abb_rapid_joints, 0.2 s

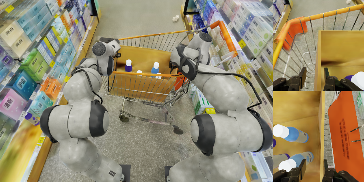R joints 23 -7 -24 -117 13 126 4, 600 -197 693, 29 22 -93, -16 -95 -27, 39. L joints -24 -1 24 -120 2 164 4, 716 238 736, 71 0 -70, -7 -100 -7, 39. Camera -135 3 1427, 61 6 -79, 4 -100 -4
T_ROB_R: MoveAbsJ [23.3,-7.1,-24.3,-117.0,12.9,126.0,4.3], vmax, fine, tool0;
T_ROB_R: g_MoveTo 39.2;
T_ROB_L: MoveAbsJ [-23.6,-0.9,24.0,-119.6,1.9,163.7,4.3], vmax, fine, tool0;
T_ROB_L: g_MoveTo 39.1;

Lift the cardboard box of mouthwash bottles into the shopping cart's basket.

T_ROB_R: MoveAbsJ [22.5,-10.7,-23.5,-111.3,7.0,118.4,8.6], vmax, fine, tool0;
T_ROB_R: g_MoveTo 56.2;
T_ROB_L: MoveAbsJ [-23.8,-5.6,23.3,-115.5,3.9,155.0,2.9], vmax, fine, tool0;
T_ROB_L: g_MoveTo 56.1;
